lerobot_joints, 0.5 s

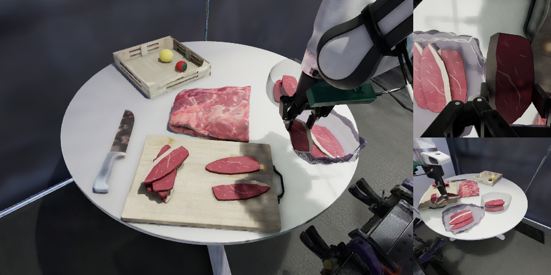R joints 6 10 -8 -143 3 154 26, 473 -24 131, 1 0 -100, 50 87 1, 56. Camera 227 501 606, 54 -46 -71, -62 -78 3
{"j1.pos": 5.8, "j2.pos": 9.6, "j3.pos": -8.2, "j4.pos": -143.3, "j5.pos": 3.4, "j6.pos": 153.8, "j7.pos": 26.0, "grip.pos": 63}

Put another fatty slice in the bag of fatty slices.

{"j1.pos": -1.4, "j2.pos": 9.3, "j3.pos": -11.6, "j4.pos": -143.8, "j5.pos": 4.2, "j6.pos": 153.1, "j7.pos": 10.5, "grip.pos": 30}
